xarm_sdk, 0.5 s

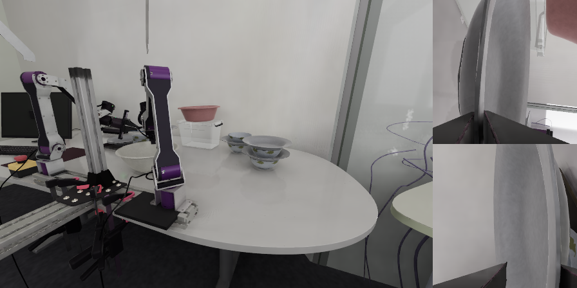R 360 60 178, 79 55 -27, -22 -15 -96, 29. L 383 191 167, 60 -73 -32, 21 -24 95, 3. Camera -372 -583 348, 90 36 -27, 37 -93 0
right.set_servo_cartesian([360.2, 60.3, 178.4, -105.4, 0.2, -55.0])
right.set_gripper_position(274)
left.set_servo_cartesian([383.2, 191.3, 167.3, 108.8, 0.5, 39.5])
left.set_gripper_position(31)

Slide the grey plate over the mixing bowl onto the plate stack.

right.set_servo_cartesian([359.9, 59.0, 175.9, -105.8, 0.1, -55.1])
right.set_gripper_position(285)
left.set_servo_cartesian([384.3, 193.0, 171.0, 108.2, -0.2, 39.6])
left.set_gripper_position(0)
